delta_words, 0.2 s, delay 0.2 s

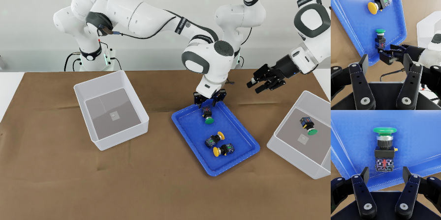R 205 822 598, 1 100 4, -99 2 -14, 64. L 354 648 558, -63 77 -7, -76 -64 -9, 61. Camera 874, 2 82 57, 100 -2 0

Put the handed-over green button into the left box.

R right 4 down 27 near 12 tipnear 2 cw 2 tipleft 1 open 1 L right 0 open 1
